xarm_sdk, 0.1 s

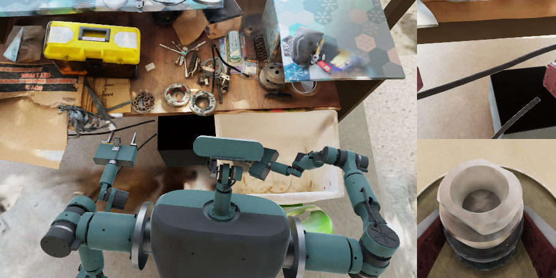R 415 -137 -280, 36 69 -62, 89 -46 0, 45. L 390 416 -30, 94 0 -34, 0 -100 1, 86. Camera -9 30 1100, 35 2 -94, 9 -100 1
right.set_servo_cartesian([415.4, -137.3, -279.5, 179.8, -51.4, 62.7])
right.set_gripper_position(448)
left.set_servo_cartesian([390.1, 415.8, -30.4, 178.3, -70.4, 1.8])
left.set_gripper_position(850)

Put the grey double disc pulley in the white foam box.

right.set_servo_cartesian([414.6, -136.2, -291.9, 179.8, -51.5, 62.4])
right.set_gripper_position(0)
